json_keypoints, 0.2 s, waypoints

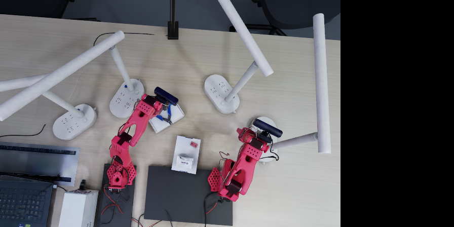R 148 -257 101, 33 -17 -93, -44 -90 1, 40. L 214 76 84, 3 0 -100, -85 53 -2, 25. Camera -1 1 885, 26 2 -97, 7 -100 -1
{"right": {"points": [108.9, -236.7, 212.2, 161.6, -230.6, 100.5, 135.3, -284.3, 101.1]}, "left": {"points": [210.9, 76.6, 204.3, 195.2, 88.4, 83.9, 233.0, 64.5, 84.9]}}

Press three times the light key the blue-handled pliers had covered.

{"right": {"points": [108.9, -236.7, 212.1, 161.6, -230.6, 100.4, 135.2, -284.4, 101.1]}, "left": {"points": [217.9, 118.3, 213.2, 210.6, 127.4, 92.2, 243.2, 105.5, 94.9]}}
